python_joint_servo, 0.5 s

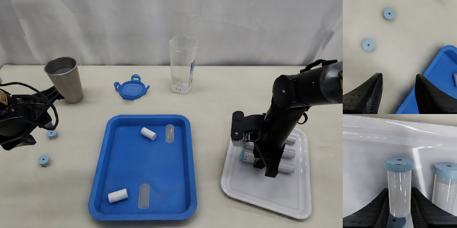R joints 10 113 -61 1 43 -68, 328 -228 19, -1 3 -100, 98 -21 -2, 22. L joints -14 79 -44 8 36 -62, 300 241 153, 41 0 -91, 60 -75 27, 36. Camera 19 -16 506, 68 0 -73, 1 -100 1
right.servo_j([0.171, 1.972, -1.069, 0.015, 0.743, -1.181])
right.gripper.move(0.022)
left.servo_j([-0.247, 1.381, -0.776, 0.142, 0.621, -1.078])
left.gripper.move(0.036)

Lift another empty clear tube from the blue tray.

right.gripper.move(0.036)
left.servo_j([-0.247, 1.381, -0.776, 0.142, 0.622, -1.078])
